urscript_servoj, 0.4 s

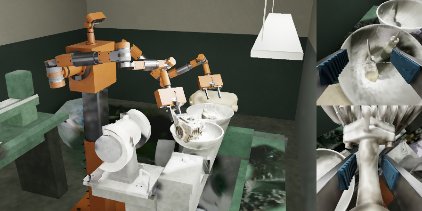R joints 8 95 -13 -66 70 95 105, 580 -165 237, 42 -40 -81, -60 -79 8, 41. L joints -133 -71 87 -74 -57 94 60, 667 421 180, 39 -63 -67, -88 -48 -6, 73. Camera 1031 -1678 880, -32 88 -34, 94 34 0
servoj([0.1443, 1.6499, -0.2283, -1.1508, 1.2269, 1.6583, 1.8376]) # right
rq_move(136) # right
servoj([-2.3149, -1.2306, 1.5144, -1.2855, -0.9987, 1.6319, 1.0428]) # left
rq_move(42) # left

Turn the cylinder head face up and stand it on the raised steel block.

servoj([0.0768, 1.6284, -0.3045, -0.9845, 1.2106, 1.7581, 1.9134]) # right
rq_move(255) # right
servoj([-2.2418, -1.2502, 1.5128, -1.1995, -0.9888, 1.5307, 1.1615]) # left
rq_move(47) # left
